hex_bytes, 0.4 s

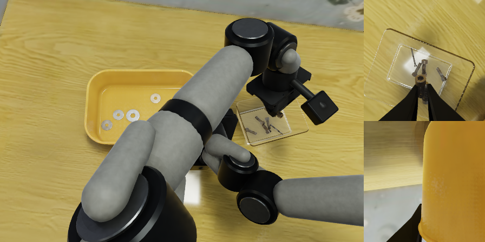R 75 591 215, -10 57 82, -99 -13 -2, 3. L 223 566 195, 21 93 -32, -79 -3 -61, 11. Camera 656, 6 96 28, 100 -6 0

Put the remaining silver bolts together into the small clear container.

800800800800800800FFF7F4801803800800800FFF
